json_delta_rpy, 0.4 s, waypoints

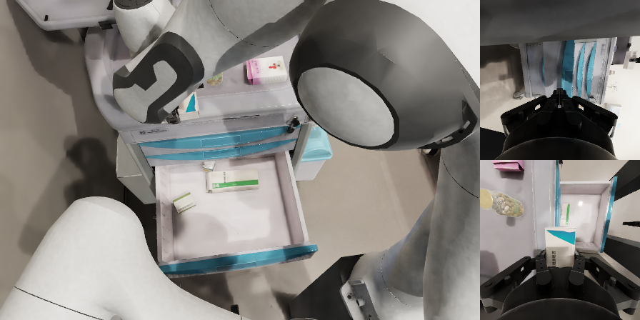R 440 145 93, 9 -1 -100, -100 -3 -9, 49. L 15 60 -301, 98 0 -19, 19 0 98, 1. Camera -70 58 769, 46 -6 -88, -13 -99 0

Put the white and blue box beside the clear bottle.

{"right": {"position": {"x": 128.7, "y": 43.0, "z": -31.1}, "rotation": {"roll": 0.6, "pitch": 0.4, "yaw": -1.7}}, "left": {"position": {"x": 0.1, "y": 0.3, "z": 0.7}, "rotation": {"roll": 0.1, "pitch": 0.5, "yaw": 0.3}, "grip": 0.00}}
